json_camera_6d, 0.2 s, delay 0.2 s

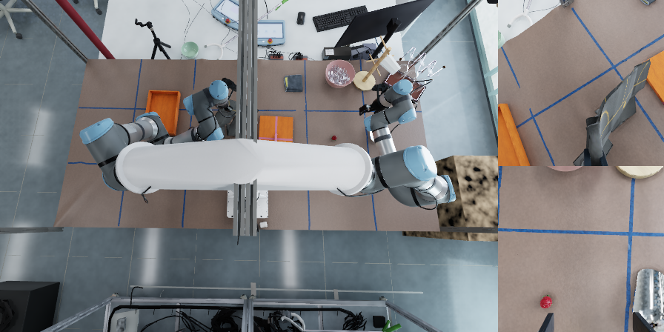R 698 -307 1452, -8 20 98, 100 -2 9, 87. L -146 -319 1314, -6 -2 100, 84 54 6, 12. Camera 1576, -1 -23 -97
{"right": {"position": [0.698, -0.307, 1.452], "rotation": [-0.033, -0.979, 0.203, 0.996, -0.016, 0.088], "gripper": 0.087}, "left": {"position": [-0.146, -0.319, 1.314], "rotation": [0.544, -0.839, 0.021, 0.837, 0.544, 0.064], "gripper": 0.012}}

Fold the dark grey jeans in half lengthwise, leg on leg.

{"right": {"position": [0.698, -0.307, 1.452], "rotation": [-0.033, -0.979, 0.203, 0.996, -0.016, 0.088], "gripper": 0.087}, "left": {"position": [-0.224, -0.386, 1.417], "rotation": [0.359, -0.922, 0.146, 0.933, 0.357, -0.037], "gripper": 0.000}}
